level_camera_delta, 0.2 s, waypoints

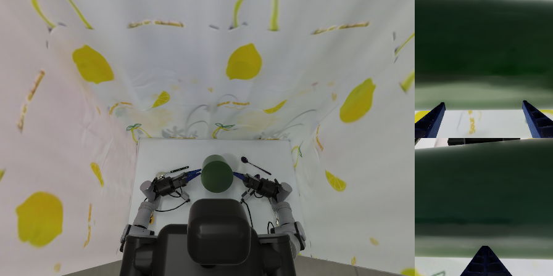R 136 1132 309, -94 -14 31, -2 -88 -47, 0. L -35 1132 313, 93 -18 31, 1 88 47, 83. Camera 1299, 1 91 41, 100 -1 0

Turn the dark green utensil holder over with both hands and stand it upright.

R489489496517490497500 L513489495517508501499
